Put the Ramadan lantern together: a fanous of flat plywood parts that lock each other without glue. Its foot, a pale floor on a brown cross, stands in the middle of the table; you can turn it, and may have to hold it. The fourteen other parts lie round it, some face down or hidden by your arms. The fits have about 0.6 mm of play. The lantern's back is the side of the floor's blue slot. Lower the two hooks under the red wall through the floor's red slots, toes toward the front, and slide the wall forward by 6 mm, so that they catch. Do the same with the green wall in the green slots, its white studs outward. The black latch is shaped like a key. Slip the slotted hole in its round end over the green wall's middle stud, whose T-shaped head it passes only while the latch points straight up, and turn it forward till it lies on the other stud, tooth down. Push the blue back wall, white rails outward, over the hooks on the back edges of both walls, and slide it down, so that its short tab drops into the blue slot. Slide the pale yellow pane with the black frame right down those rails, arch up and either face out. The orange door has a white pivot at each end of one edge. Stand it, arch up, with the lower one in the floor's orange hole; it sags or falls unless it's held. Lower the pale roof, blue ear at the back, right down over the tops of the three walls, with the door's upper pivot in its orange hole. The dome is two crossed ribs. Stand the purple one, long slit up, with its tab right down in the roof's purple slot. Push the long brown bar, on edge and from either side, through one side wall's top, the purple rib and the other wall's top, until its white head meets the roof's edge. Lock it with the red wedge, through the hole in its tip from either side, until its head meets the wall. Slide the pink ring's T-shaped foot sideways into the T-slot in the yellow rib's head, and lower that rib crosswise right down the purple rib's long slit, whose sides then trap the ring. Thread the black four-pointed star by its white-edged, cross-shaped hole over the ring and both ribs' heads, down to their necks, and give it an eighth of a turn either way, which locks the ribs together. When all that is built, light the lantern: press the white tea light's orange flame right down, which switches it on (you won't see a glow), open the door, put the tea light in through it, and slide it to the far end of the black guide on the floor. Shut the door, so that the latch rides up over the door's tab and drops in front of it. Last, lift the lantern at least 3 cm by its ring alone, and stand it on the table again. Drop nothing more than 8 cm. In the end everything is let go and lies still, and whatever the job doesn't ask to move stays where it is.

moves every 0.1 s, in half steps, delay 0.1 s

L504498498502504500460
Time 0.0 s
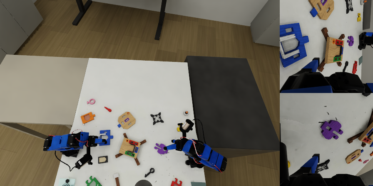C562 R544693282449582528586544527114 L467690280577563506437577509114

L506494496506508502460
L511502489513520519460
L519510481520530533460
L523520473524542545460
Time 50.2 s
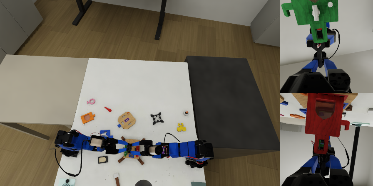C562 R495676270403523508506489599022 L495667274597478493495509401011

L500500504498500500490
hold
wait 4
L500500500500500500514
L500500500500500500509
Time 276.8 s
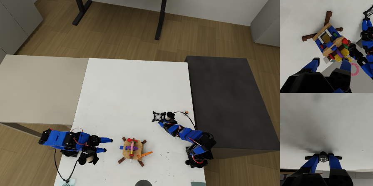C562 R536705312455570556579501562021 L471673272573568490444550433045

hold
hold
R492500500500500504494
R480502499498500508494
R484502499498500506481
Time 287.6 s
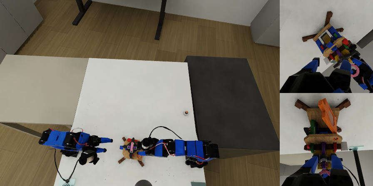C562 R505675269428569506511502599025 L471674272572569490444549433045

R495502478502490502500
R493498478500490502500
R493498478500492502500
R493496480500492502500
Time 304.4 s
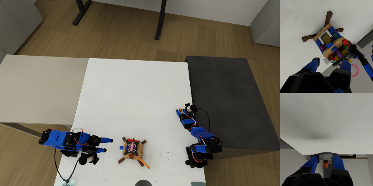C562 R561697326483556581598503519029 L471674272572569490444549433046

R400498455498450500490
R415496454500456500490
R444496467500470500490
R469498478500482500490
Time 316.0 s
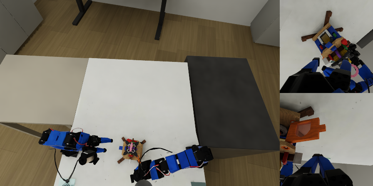C562 R502683244438577484475500597000 L471673272572568490444549433046

R506508494
R506506494
R504506498
R502504498
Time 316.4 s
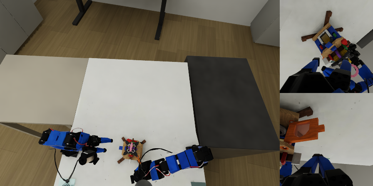C562 R502683244439577484475501597000 L471673272572568490444549433046

R502504498
hold
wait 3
R500500502500500502500
R500500502498500504500
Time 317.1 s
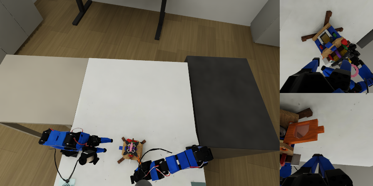C562 R503684243440578484474501597000 L471673272572568490444549433046

R504516504
R506528506
R519528509500502502500
R527520513
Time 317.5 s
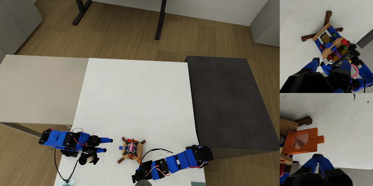C562 R505689244440578484474501597000 L471673272572568490444549433046

R533510520500504502500
R540506528500506500500
R534504536500512502500
R528504541500514502500
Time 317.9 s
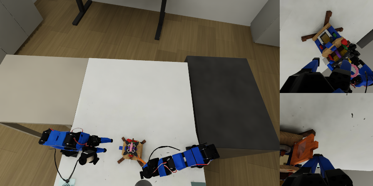C562 R512691248439578485477501597000 L471673272572568490444549433046

R520506545500518502500
R515506549500522502500
R505506552500522508500
R497506552499524514500
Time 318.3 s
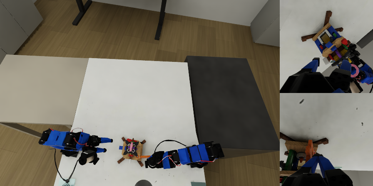C562 R516692257437577493490501599000 L471673272572568490444549433046

R491510549499524518500
R484514545501520522500
R484514539501516518500
R484510531501514516500
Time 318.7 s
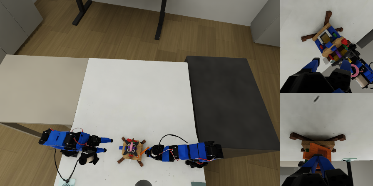C562 R513694267425566504506501600000 L471673272572568490444549433046

R479500523501510516500
R477496519503506514500
R479496517503506512500
R483496515503504510500
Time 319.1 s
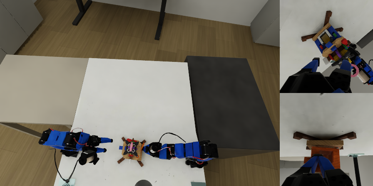C562 R509695270421560507510501599000 L471673272572568490444549433046

R491498511500504506500
R494496508
R492498508
R486500509500502500500
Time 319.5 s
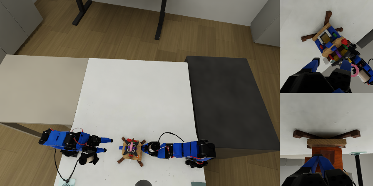C562 R507695271419559508511501599000 L471673272572568490444549433046

R486500509
R488498509
R492500508
R490498507
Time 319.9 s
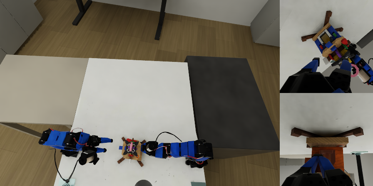C562 R505695271419558509512501599000 L471673272572568490444549433046

R492496506
R496494506
R498494506
R498496506
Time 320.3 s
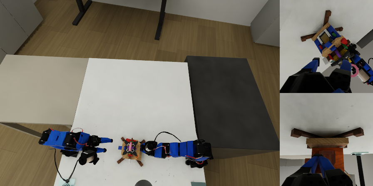C562 R504695271420559509512501599000 L471673272572568490444549434046

R498496506
R498494506
R498498504
hold
hold
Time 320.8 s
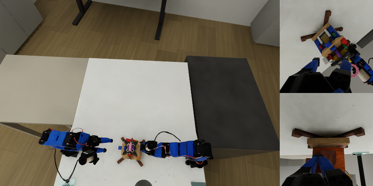C562 R504695272420559509512501599000 L471673272572568490444549434046

R504498502
R510498499
R526494497500500500540
R540492494500500500540
R528462497500500506539
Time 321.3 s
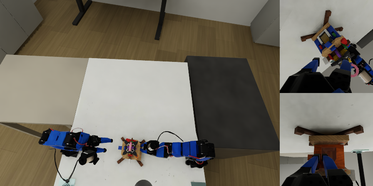C562 R507693272418556510513501599019 L471673272572568490444549434046

R514436499501500510520
R490410503503500520508
R476398505503500524500
R466408508503502528500
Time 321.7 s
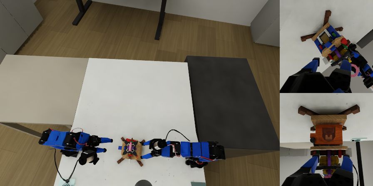C562 R508678272413548511513501599048 L471673272572568490444549434046

R462426510503502528500
R474462505503500516500
R486484503500500508500
R494498500
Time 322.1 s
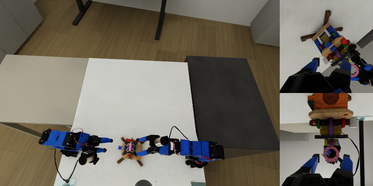C562 R502665273407533513514501599048 L471673272572568490444549434046

hold
hold
hold
R498500498500500502500
R496498498
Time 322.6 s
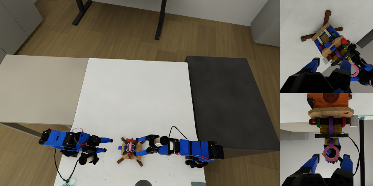C562 R501664274406532513514501599048 L471673272572568490444549434046

R486504497500498500500
R476506493500496500500
R474506491
R474504493
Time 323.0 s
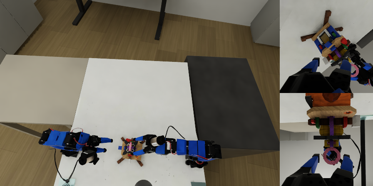C562 R498665274406532513514501599048 L471673272572568490444549434046

R482502493500496500490
R492500492500498500490
R495498490500496500493
R497500488
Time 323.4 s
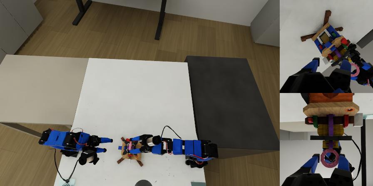C562 R495665274406532512513501599039 L471673272572568490444549434046

R499500488
R499500490
R500500492500498500462
R500500492500498500462
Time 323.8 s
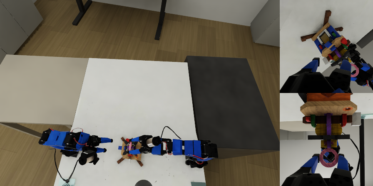C562 R495665273406532511512501599036 L471673272572568490444549434046

R500502492500498500466
R500502494500498500467
R500502496500498498467
R500500496
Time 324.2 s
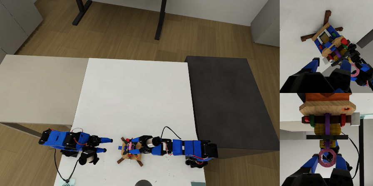C562 R495665273406532510512501599034 L471673272572568490444549434046

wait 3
R502498500
R502494500
R502482500
R502474500
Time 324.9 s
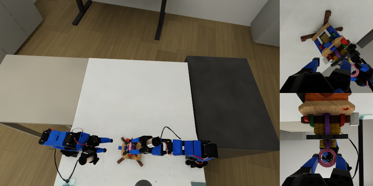C562 R495665272406533510511501599034 L471673272572568490444549434046

R502460500
R502448500500500508490
R500444500501500510490
R498438500503500510490
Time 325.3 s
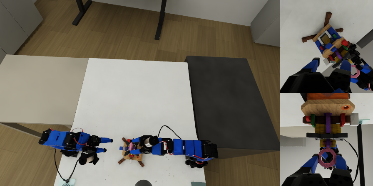C562 R495664272409541510511501599034 L471673272572568490444549434046

R498436502503500512490
R498438502501500516490
R500450502501500514490
R500458502503500514490
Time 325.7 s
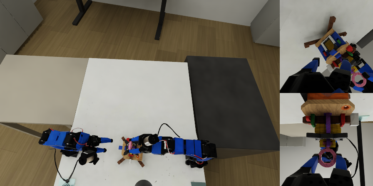C562 R495658272410542509511501599034 L471673272572568490444549434046

R500466500503500514490
R502470500501500514490
R502468502501500514490
R502468502503500514490
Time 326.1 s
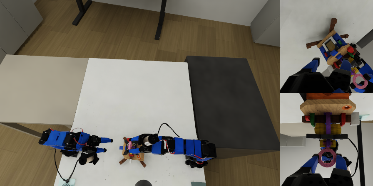C562 R495657272410542509511501599034 L471673272572568490444549434046

R502468500503500514490
R502472500501500512490
R502478502501500510490
R500486500500500506490
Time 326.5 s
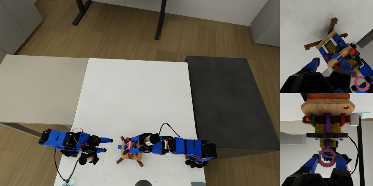C562 R495655272408538510511501599034 L471673272572568490444549434046

R500494500
hold
hold
hold
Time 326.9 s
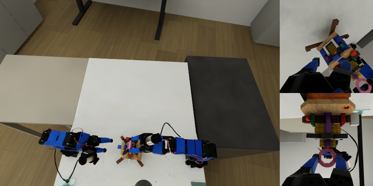C562 R495654272408537510511501599034 L471673272572568490444549434046

hold
hold
hold
hold
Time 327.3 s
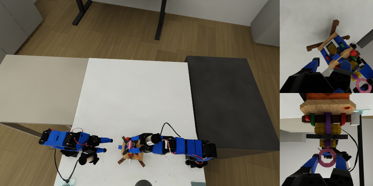C562 R495654272408537510511501599034 L471673272572568490444549434046

hold
hold
hold
hold
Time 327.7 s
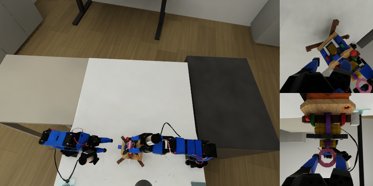C562 R495654272408537510511501599034 L471673272572568490444549434046

hold
hold
hold
hold
hold
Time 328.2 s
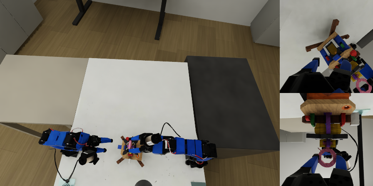C562 R495654272408537510511501599034 L471673272572568490444549434046

hold
hold
hold
hold
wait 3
